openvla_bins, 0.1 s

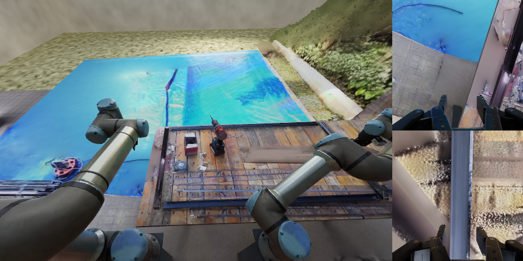R 1062 123 1065, 1 69 72, -100 3 -3, 48. L -378 108 884, 1 69 72, 94 -25 23, 48. Camera 928, -1 -69 -72

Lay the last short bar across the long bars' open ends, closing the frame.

128 128 128 128 128 128 139 128 128 128 128 128 128 140
